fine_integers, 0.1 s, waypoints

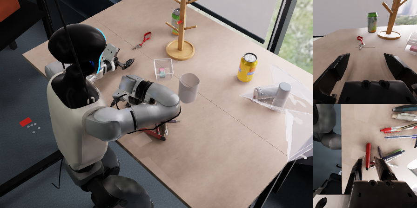R 179 -28 71, 2 0 -100, 91 41 1, 26. L 332 306 35, 96 24 -16, 23 -97 -7, 82. Camera -222 -687 1069, 37 52 -77, 81 -58 0
17905,-2837,7113,17056,26218,110,2594,33187,30613,3457,-22423,-1944,-18917,8180

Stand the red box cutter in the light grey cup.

17951,-2508,7105,17253,26197,4,2572,33187,30615,3459,-22422,-1945,-18917,8180
